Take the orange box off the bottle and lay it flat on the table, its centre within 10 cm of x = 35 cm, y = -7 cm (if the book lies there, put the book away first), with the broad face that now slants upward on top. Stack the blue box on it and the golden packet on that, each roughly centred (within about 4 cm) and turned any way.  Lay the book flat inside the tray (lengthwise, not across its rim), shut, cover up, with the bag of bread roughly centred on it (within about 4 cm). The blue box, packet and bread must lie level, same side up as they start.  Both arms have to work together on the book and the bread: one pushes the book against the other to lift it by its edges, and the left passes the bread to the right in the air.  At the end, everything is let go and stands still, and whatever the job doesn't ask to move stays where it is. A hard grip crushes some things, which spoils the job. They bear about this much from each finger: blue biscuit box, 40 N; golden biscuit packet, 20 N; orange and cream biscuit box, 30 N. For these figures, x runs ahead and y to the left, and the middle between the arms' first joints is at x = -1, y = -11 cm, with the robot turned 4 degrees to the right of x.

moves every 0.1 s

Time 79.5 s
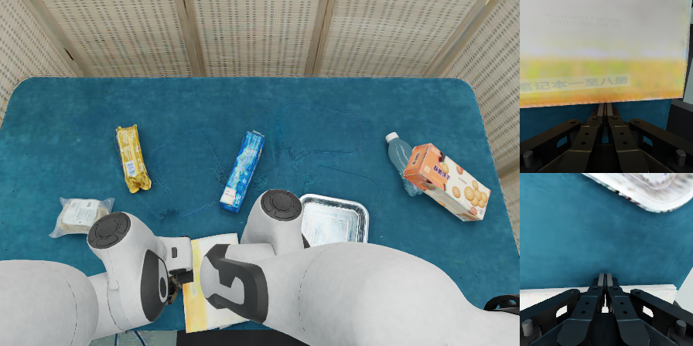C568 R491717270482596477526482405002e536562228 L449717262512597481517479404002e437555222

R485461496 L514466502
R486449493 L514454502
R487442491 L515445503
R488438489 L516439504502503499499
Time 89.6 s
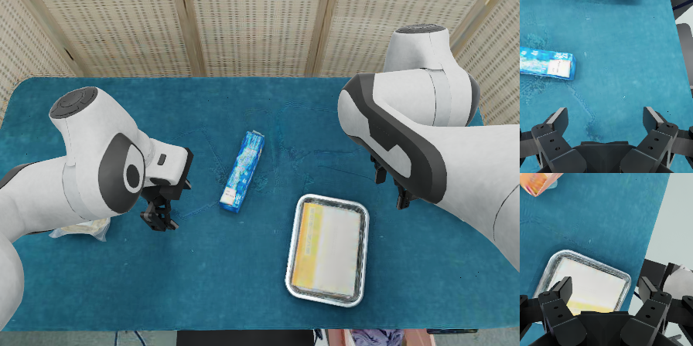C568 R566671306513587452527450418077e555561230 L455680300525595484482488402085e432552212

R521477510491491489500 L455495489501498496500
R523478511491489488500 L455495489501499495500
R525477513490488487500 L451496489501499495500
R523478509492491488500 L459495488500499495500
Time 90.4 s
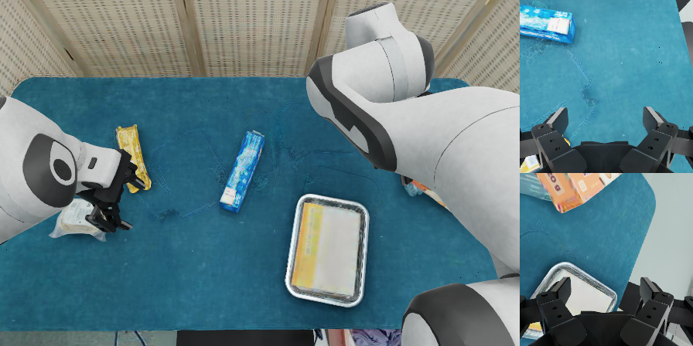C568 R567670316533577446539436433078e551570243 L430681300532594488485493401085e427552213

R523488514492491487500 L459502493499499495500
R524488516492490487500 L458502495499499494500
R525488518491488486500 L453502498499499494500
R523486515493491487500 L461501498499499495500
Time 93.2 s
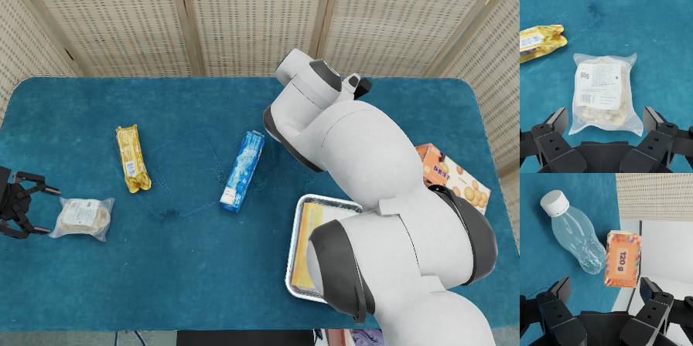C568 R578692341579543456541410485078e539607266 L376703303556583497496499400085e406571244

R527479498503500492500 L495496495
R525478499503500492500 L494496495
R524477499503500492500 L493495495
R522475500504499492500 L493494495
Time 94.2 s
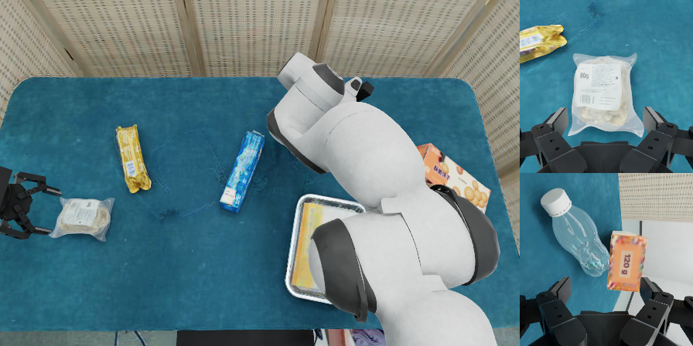C568 R580694340579543456541410486078e540607267 L376703303557582497496499400085e406571244

R521471500504500491500 L493494496
R520471500504500491500 L496494496
R517474498503500493500 L499494496
R511479496502501496500 L500494497
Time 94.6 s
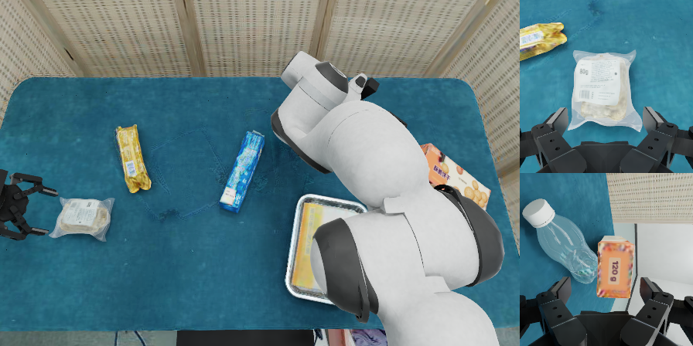C568 R583691341581540457537409484078e540606266 L375703302556583498497500400085e405571244

R506484496502501497500 L501494497
R505486497501501497500 L501494497
R504487497501500497500 L501494497
R505488497501500497500 L500494497
R505488497501500497500 L500494497
R504488497501500497500 L500494497
R504487497501500497500 L500494497
R504487498501500497500 L500495497
R504487498501500497500 L500495497
R504487498501500497500 L501495497
R504487498501500497500 L501495497
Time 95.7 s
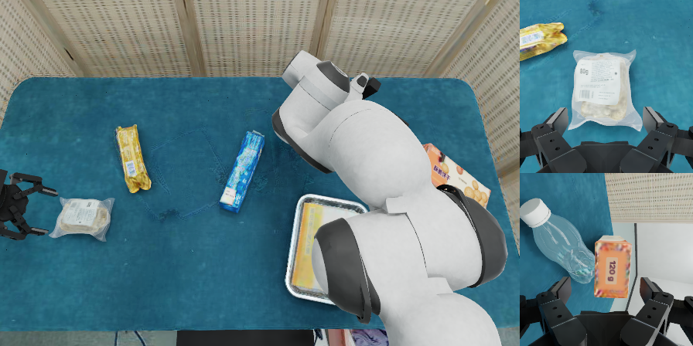C568 R584690341581540457537408484078e540605266 L375703303556583498497500400085e405571244

R504487498501500497500 L501495497
R503488497 L501495497
R502491497 L501495497
R501495497 L501495497
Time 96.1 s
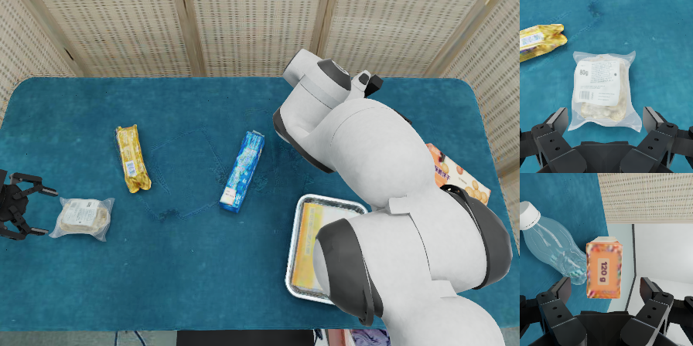C568 R585687341582539458535408483078e541604266 L375702302557582498496500400085e405571244

R501498498 L500496497
L500498497
L500499497
L500500497
L500500497
L500500497
L500500497
L500500497
L500500497
L501500497
L501500497
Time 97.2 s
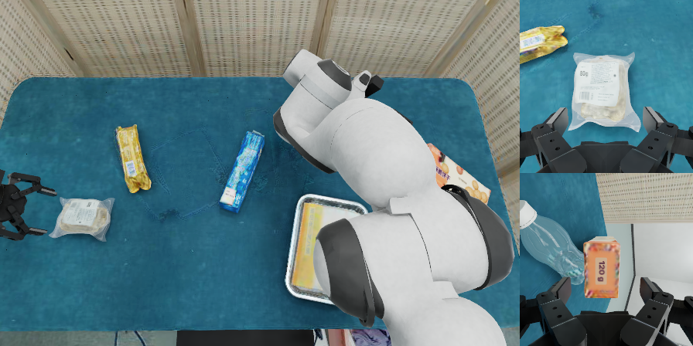C568 R585687341582538458535408483078e541603265 L375702302557582498497500400085e405570243

L501500498
hold
hold
hold
hold
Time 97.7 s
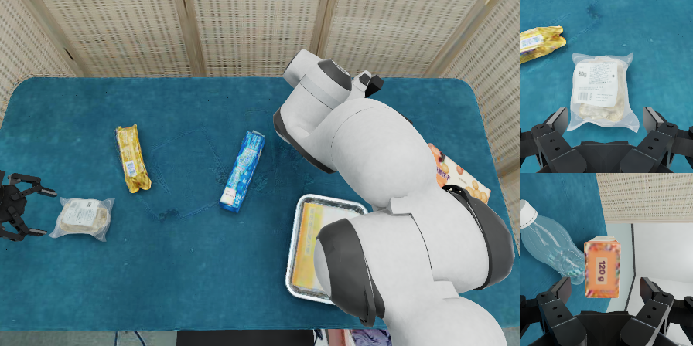C568 R585687340582539458535408483078e541603265 L375702302557582498496500400085e405570243

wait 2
R501501499 L501502501
R503502498 L502504502
R508504497 L504510503
R512506495501500499500 L507515504
R515508494 L511522505
R516509494 L513528506500501500500
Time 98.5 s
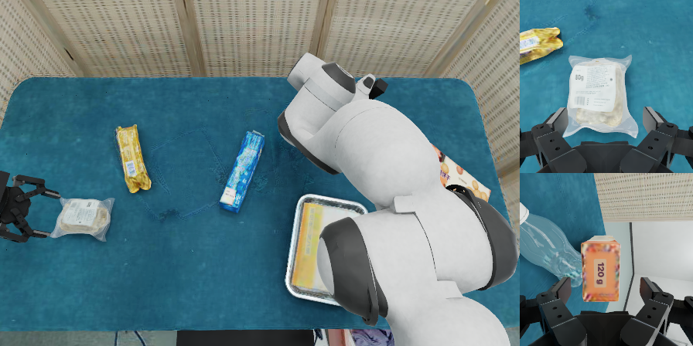C568 R588688339582537457533407483078e542603266 L377703301557582496495499400085e405570244

R516509494 L515533506
R515508495 L515536507
R514507495 L513534508
R513506496 L511531509502497500500
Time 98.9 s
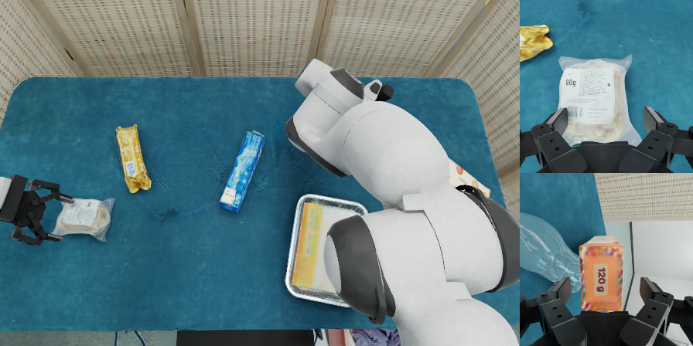C568 R592691337582537456533407483078e544602265 L382709300557582494493498400085e405572246

R513506496 L508525510502497500500
R513506496 L507522508502497500500
R512505496 L505521507501497500460
R512505496 L504520507501497500460
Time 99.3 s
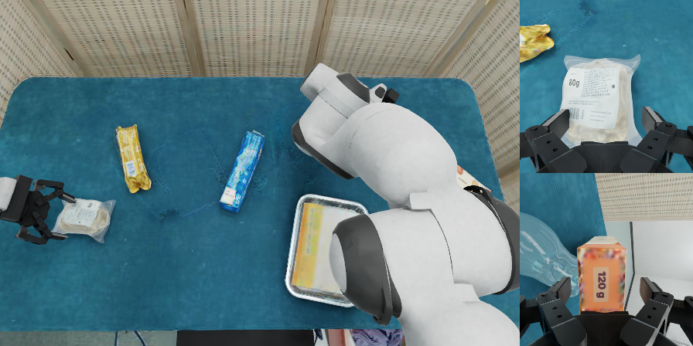C568 R595692335582537456533407483078e545601265 L383711301557582495493499400075e406572246

R511504497 L504519506501497500460
R510504498 L503519505501498500460
R508503500 L502519506501498500460
R506502501 L501518508501497501460
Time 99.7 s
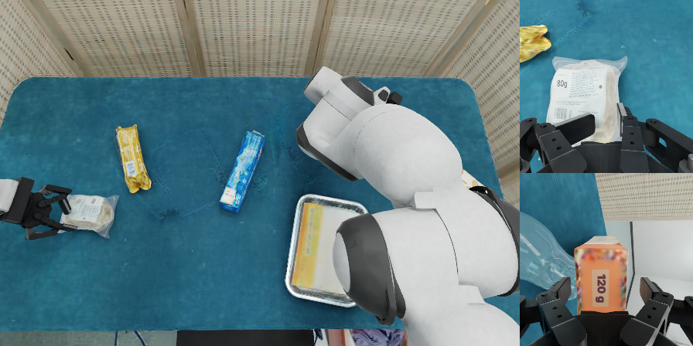C568 R597693334582537456533407483078e546600265 L384711300558582495493499400019e406572246

R505501502 L500517509501497501474
R504501502 L500516510501497501488
R504501502 L501513510501497500500
R504501502 L501510510501497500500
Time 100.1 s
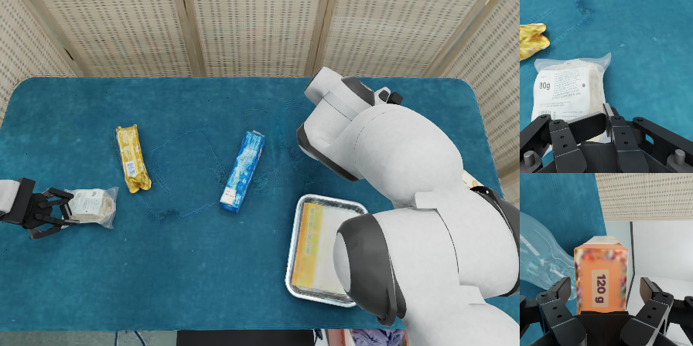C568 R597693334582537456533407483078e546600265 L384712300557582495493498400000e406573247

R504501502 L501499510501497500500
R504501502 L501489510501497500500
R503500502 L501474510501497500500
L501460509501497500500
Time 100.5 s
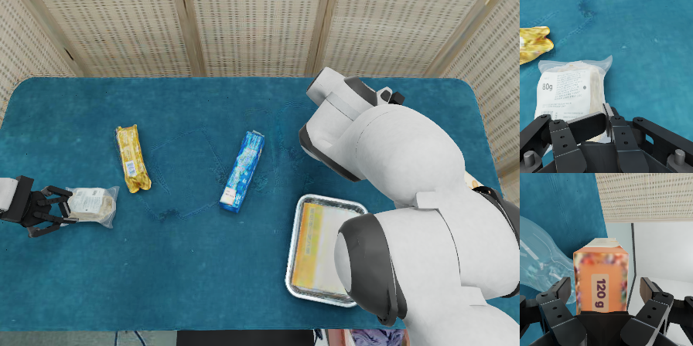C568 R598694334582538457534408482078e546599265 L383709301557582496493500400000e406571245

L501459506500497500500
R498500501 L501455503
R498500501 L502454500499497500500
L502458499498497500500
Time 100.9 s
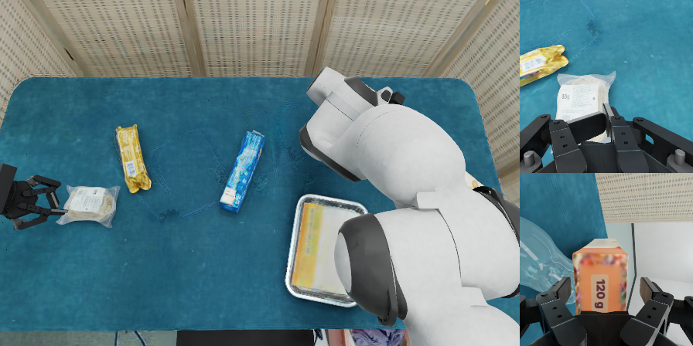C568 R598694334582539458534408482078e546599265 L383696303557582497493502400000e409566238

L502459499498498500500
L502463499498498500500
L502467500498498500500
L502473500498497500500
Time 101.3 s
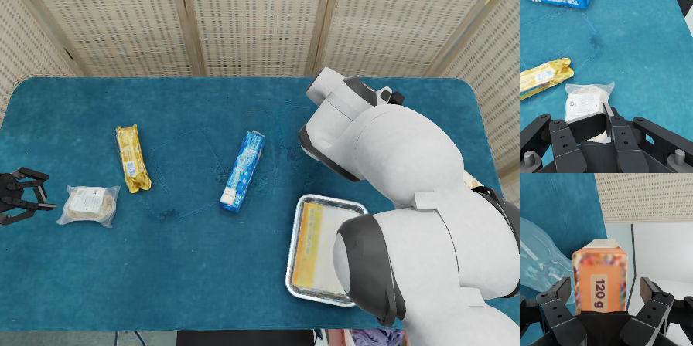C568 R598693334582538458534408482078e546599264 L383684302557582498493502400000e411561232

L502481501497497500500
L502485501497498501500
L502488501497498501500
L502489501498498500500
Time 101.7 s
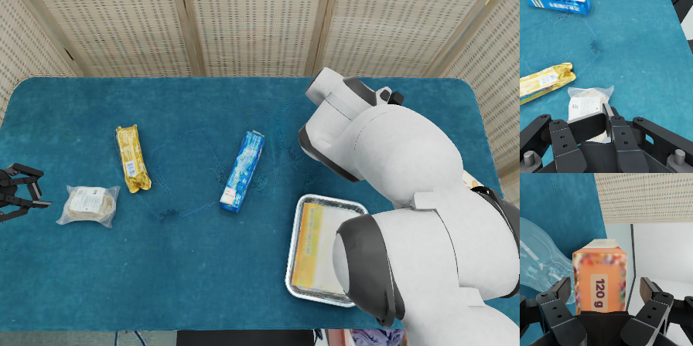C568 R598693334582538458534408482078e546599264 L383679302557582498493502400000e412560229

L501489501498498500500
L500489501498498500500
L500489501498498500500
L500490502497498500500
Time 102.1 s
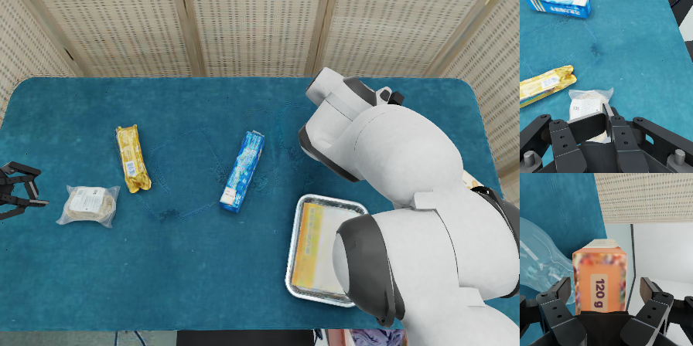C568 R598693334582538458534408482078e546599264 L384677302557582498493502400000e412559227

L500492502497497500500
L500493503498497501500
L499496503498498501500
L500497503498498501500
